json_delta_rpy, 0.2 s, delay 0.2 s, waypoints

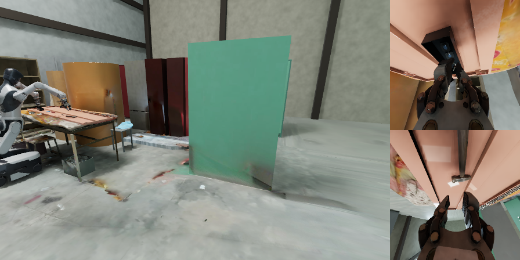R 446 -599 136, 10 -30 -95, 99 3 10, 31. L 527 427 127, 16 25 -95, -86 51 -1, 4. Camera -1482 -3700 657, 88 39 -28, 40 -92 0

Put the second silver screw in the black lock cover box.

{"right": {"position": {"x": 0.6, "y": -0.5, "z": -0.8}, "rotation": {"roll": 0.1, "pitch": 0.2, "yaw": 0.0}}, "left": {"position": {"x": 36.3, "y": 54.1, "z": -10.0}, "rotation": {"roll": 0.9, "pitch": 0.0, "yaw": 0.0}, "grip": 0.00}}
